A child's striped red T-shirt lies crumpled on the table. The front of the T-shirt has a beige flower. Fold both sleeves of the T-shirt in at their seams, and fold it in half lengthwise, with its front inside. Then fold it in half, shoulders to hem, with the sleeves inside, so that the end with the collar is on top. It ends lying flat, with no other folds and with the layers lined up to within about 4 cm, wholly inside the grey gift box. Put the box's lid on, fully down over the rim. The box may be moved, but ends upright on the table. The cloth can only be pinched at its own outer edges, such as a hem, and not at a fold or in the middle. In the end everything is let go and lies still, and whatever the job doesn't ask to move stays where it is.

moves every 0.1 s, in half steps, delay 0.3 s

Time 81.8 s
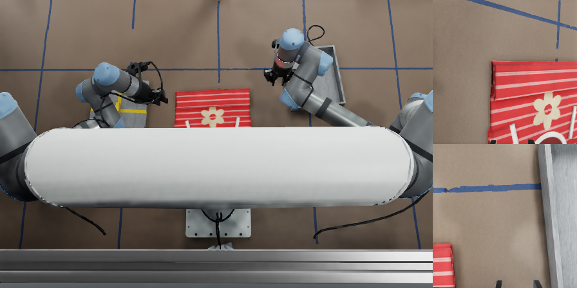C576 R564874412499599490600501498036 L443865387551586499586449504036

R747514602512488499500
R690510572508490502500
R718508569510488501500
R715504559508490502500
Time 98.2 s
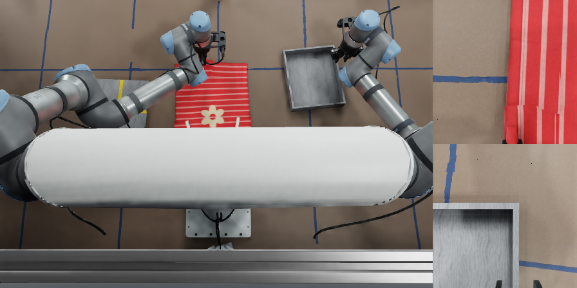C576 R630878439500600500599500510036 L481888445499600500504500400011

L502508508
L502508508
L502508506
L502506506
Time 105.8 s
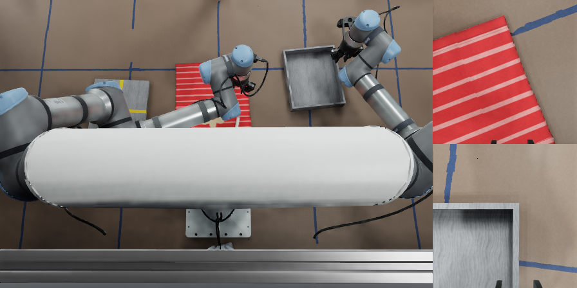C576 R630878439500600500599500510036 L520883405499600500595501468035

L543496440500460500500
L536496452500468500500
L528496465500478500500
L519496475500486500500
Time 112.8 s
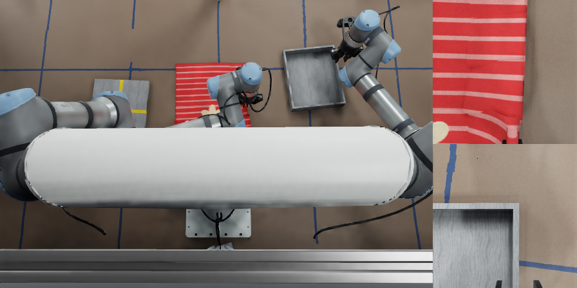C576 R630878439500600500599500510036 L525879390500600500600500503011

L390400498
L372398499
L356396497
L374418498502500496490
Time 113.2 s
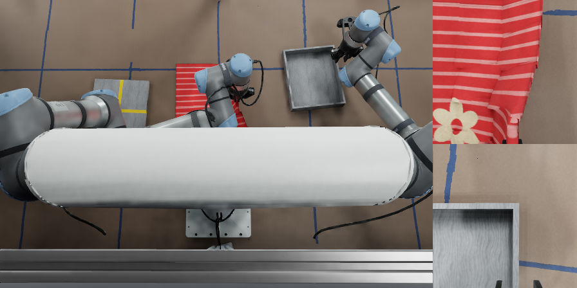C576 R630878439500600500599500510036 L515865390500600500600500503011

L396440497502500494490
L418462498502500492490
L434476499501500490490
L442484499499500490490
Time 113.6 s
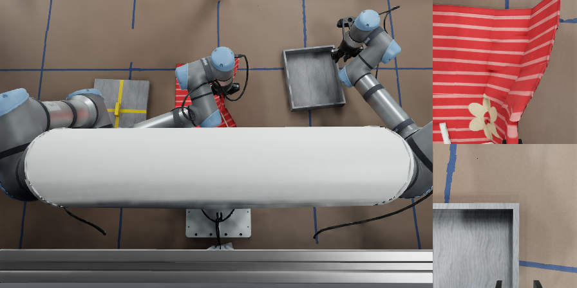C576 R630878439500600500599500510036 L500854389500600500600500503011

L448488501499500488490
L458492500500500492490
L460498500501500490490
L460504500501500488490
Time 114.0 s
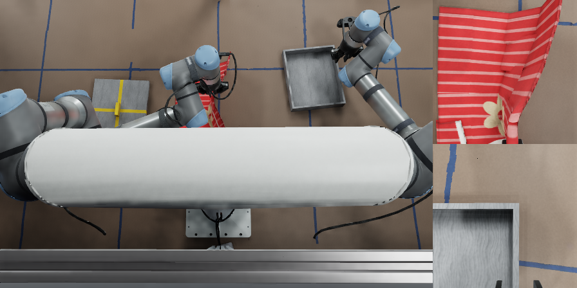C576 R630878439500600500599500510036 L492850389504600500600496503011

L458510500501500484490
L456514500501498482490
L454514500501498482490
L454516500501500480490
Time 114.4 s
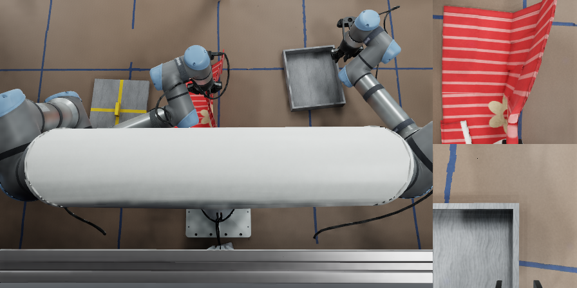C576 R630878439500600500599500510036 L487850389508600500600492503011

L462512502501500484490
L466518502501500486490
L470524502501500486490
L472530501501500486490
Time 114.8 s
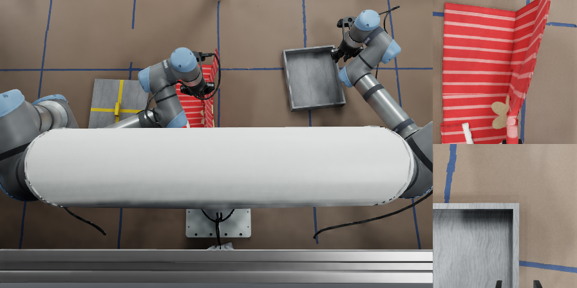C576 R630878439500600500599500510036 L482852389515599500599485503011

L472534501501500484490
L472536501499500484490
L470540502499500484490
L474534501499498488490
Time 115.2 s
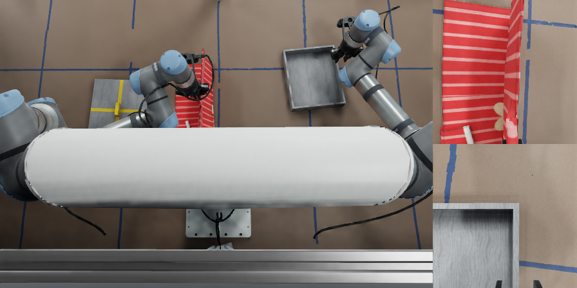C576 R630878439500600500599500510036 L478855389521598501598479503011

L476534501499498488490
L478536501501498490490
L478540501501500490490
L476542501501500490490
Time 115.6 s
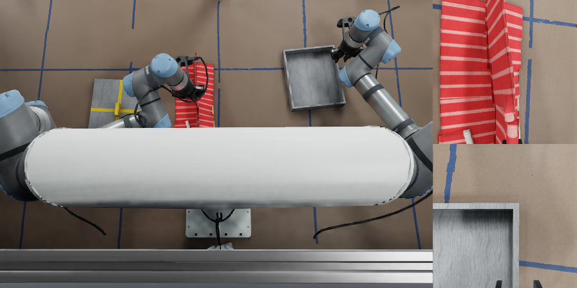C576 R630878439500600500599500510036 L475860388528596501596472503011

L478546499499500490490
L478546499499500490490
L478546499499500490490
L480538499499500490490
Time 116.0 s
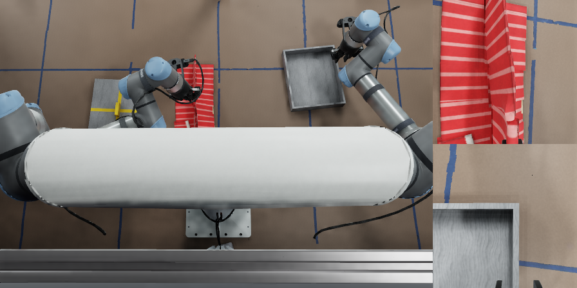C576 R630878439500600500599500510036 L473863389532595501595468503011

L476536499499500490490
L472534497499500490490
L468534498499500490490
L464534498499500490490
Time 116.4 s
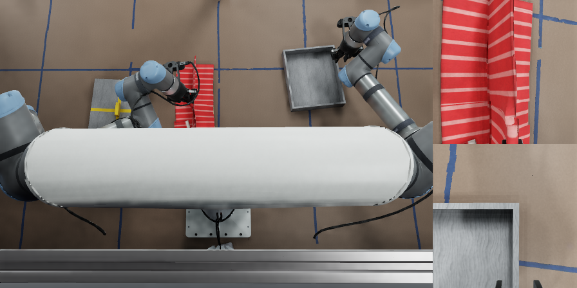C576 R630878439500600500599500510036 L470869389536593501593464503011

L462534500501500490490
L462534500501500490490
L460532502501500490490
L464530502500500492490
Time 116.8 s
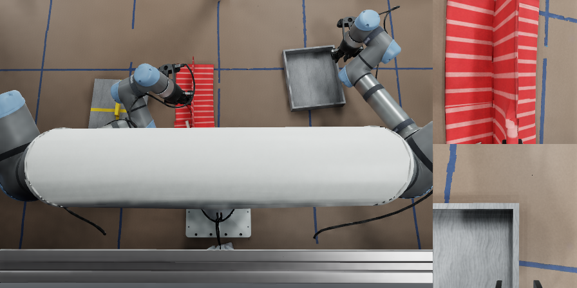C576 R630878439500600500599500510036 L467873388540592501592460503011

L464528502500498492490
L466528502500498492490
L466526502500498492490
L468524502500500492490
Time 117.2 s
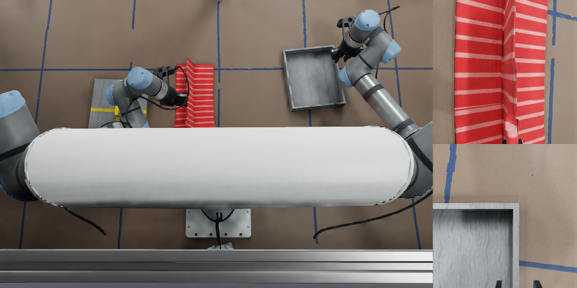C576 R630878439500600500599500510036 L463877388544590501590456502011

L470524502500500492490
L472522501500500494490
L474520501
L476518501502500496490
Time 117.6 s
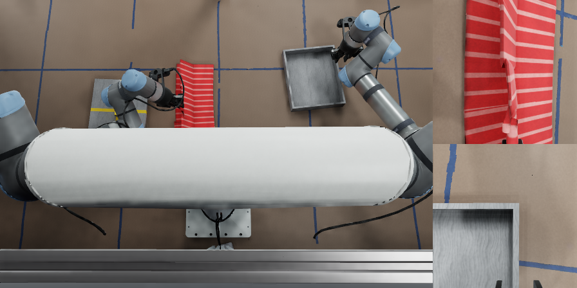C576 R630878439500600500599500510036 L459880388547588501588453503011

L478516501
L480514501502500496490
L482512501
L484512501500500496490
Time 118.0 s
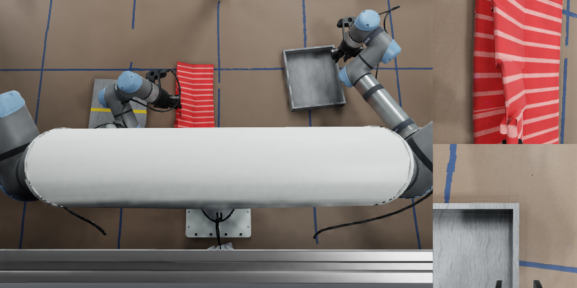C576 R630878439500600500599500510036 L457882388549587501587451503011

L486510501
L486510501
L486508501500498496490
L488508501
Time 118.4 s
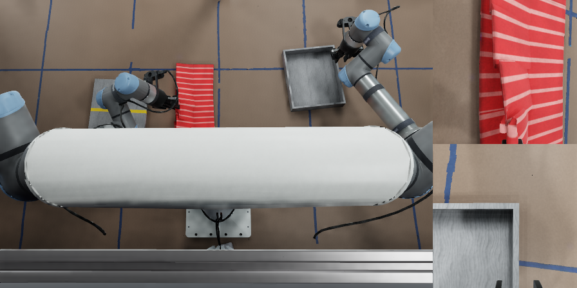C576 R630878439500600500599500510036 L455884388550587502587450502011

L488508501
L490508503
L490508503
L490508501
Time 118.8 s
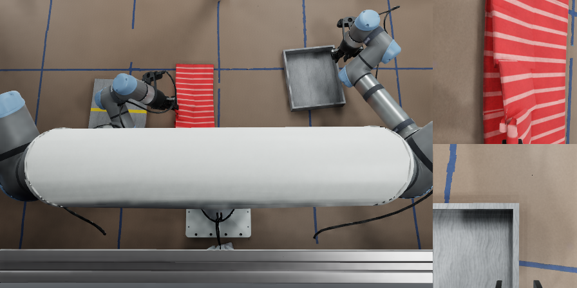C576 R630878439500600500599500510036 L454885388551586502586449502011

L492508500
L492506500
L492506500500500498490
L492506500
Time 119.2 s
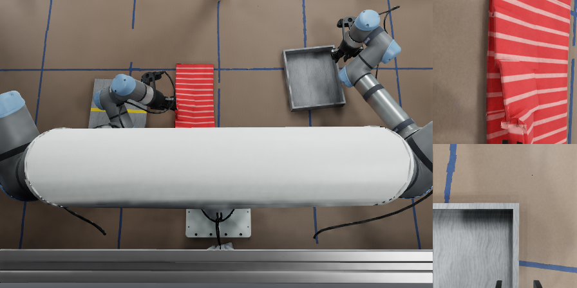C576 R630878439500600500599500510036 L453885388552586502586448503011

L492508500
L490508501
L490506501
L492506500
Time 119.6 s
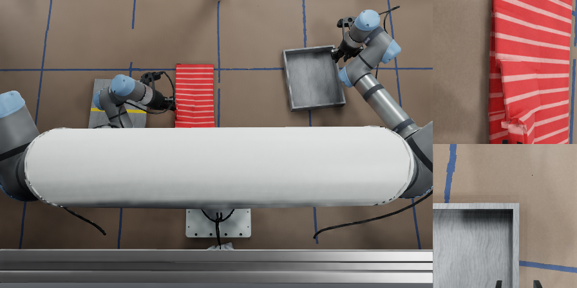C576 R630878439500600500599500510036 L452886388552585502585448503011

L492504500
L494504502
L494504502
L494502502
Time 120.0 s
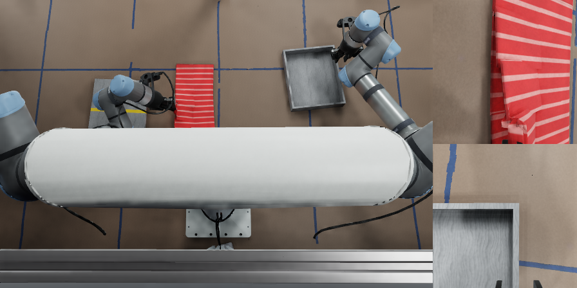C576 R630878439500600500599500510036 L452886388553585502585447502011

L494502502
L494502502
L496502500
L496502500500500500528
L496502500500500500528
L496502500500500500528
L496502500500500500528
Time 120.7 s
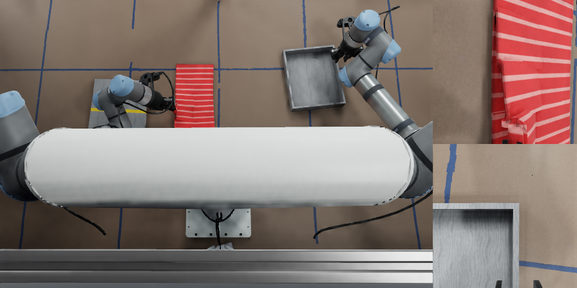C576 R630878439500600500599500510036 L452887388553585502585447502011

L498500500500500500520
hold
hold
hold
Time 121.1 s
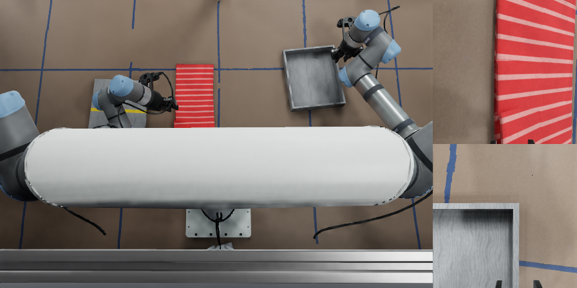C576 R630878439500600500599500510036 L451887388553585502585447503038

hold
hold
hold
hold
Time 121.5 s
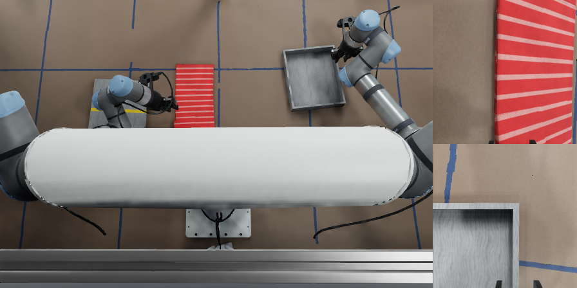C576 R630878439500600500599500510036 L451887388553585502585447503039

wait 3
L490464501
L476430499
L464398500
L454378498
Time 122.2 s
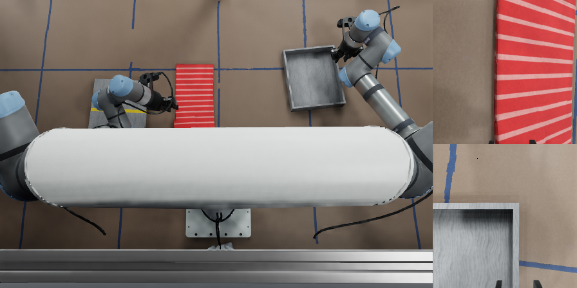C576 R630878439500600500599500510036 L451887388553585502585447503039

L450366499
L448360499
L448358497
L448356497
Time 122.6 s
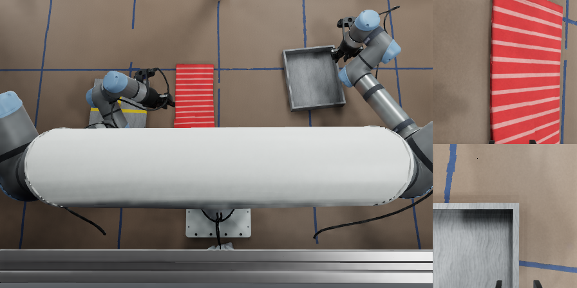C576 R630878439500600500599500510036 L447876388553585502585447502039

L460392498
L472426497
L482460499
L490480499
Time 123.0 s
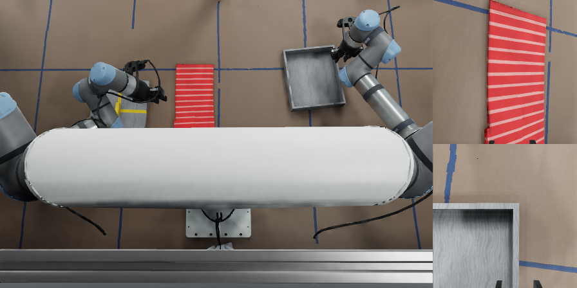C576 R630878439500600500599500510036 L441859388553585502585447502039

L494492500
L496498500
hold
hold
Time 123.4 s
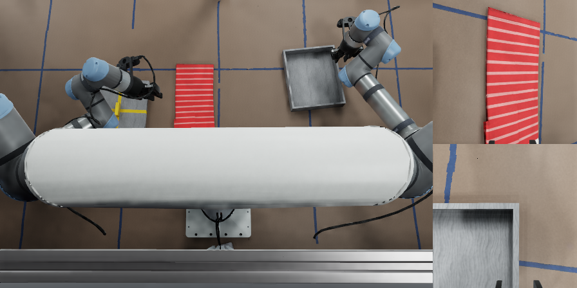C576 R630878439500600500599500510036 L439852388553585502585447502039

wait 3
L502502502
L504508508502504500500
L507516516506508502500
L511524527510514505500
L516534539514520507500
L521544553517526511500
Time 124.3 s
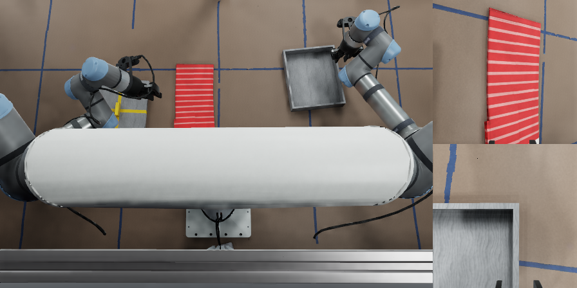C576 R630878439500600500599500510036 L438852388553585502585447502039

L525552563521532515500
L530558573523538517500
L534562582525542519500
L537566588525548521500
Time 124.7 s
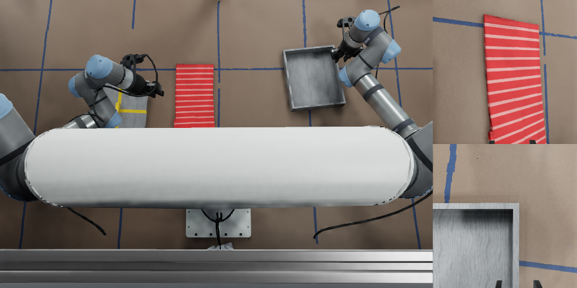C576 R630878439500600500599500510036 L440856392550586502586450493039

L541568594527552523500
L543568598527556525500
L545566602527560527500
L547564604525564527500
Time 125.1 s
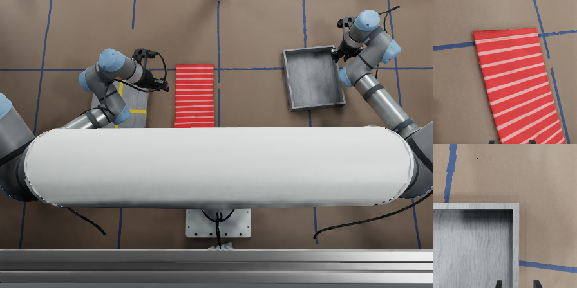C576 R630878439500600500599500510036 L444863402544590503587458473039

L549560604524566529500
L551554602522568529500
L553548597520570529500
L553540593518570529500
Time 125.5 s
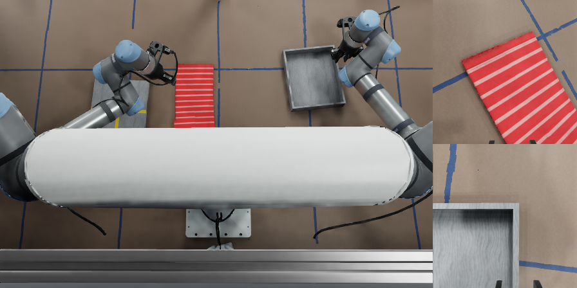C576 R630878439500600500599500510036 L449872414535594504581472448039

L553534589515572527500
L550528584513570527500
L550520580509570528500
L548514572507566526500
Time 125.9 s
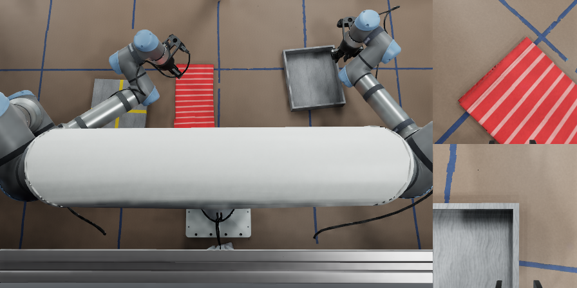C576 R630878439500600500599500510036 L455878425524597503565486425039

L545508566505564524500
L541504558503560522500
L539500552501556520500
L534496544501550518500
